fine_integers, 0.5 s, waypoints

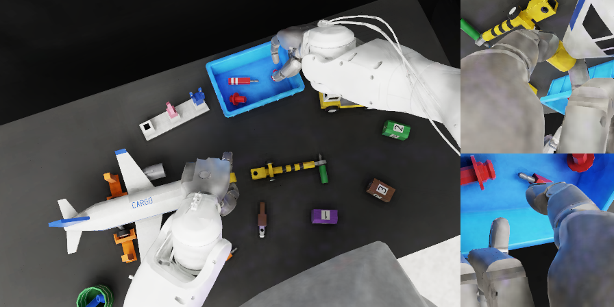R 583 -172 81, -11 29 -95, -89 41 22, 28, tips -42 -81 195, -38 -114 195, -19 -80 96, 0 -82 92, 20 -87 81. L 379 13 114, -1 -25 -97, 100 -5 0, 16, tips -40 88 192, -39 112 195, -17 78 100, 1 80 93, 21 83 84. Camera 256 60 998, 19 -7 -98, -35 -94 0
58308,-17177,8051,-16120,25819,4652,2754,-4191,-8072,19543,-3820,-11409,19454,-1922,-7977,9625,23,-8207,9240,1999,-8749,8086,37871,1338,11392,21457,20328,-2732,1553,-3955,8839,19242,-3899,11221,19451,-1675,7840,10017,114,7973,9284,2085,8253,8437

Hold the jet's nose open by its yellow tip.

58313,-17188,8054,-16135,25824,4650,2965,-4147,-8160,19509,-3816,-11397,19449,-1922,-7977,9625,23,-8207,9240,1996,-8753,8083,37886,2566,15697,20637,19566,-4016,975,-3992,8773,19281,-3902,11231,19455,-1672,7836,10023,114,7974,9284,2085,8254,8437
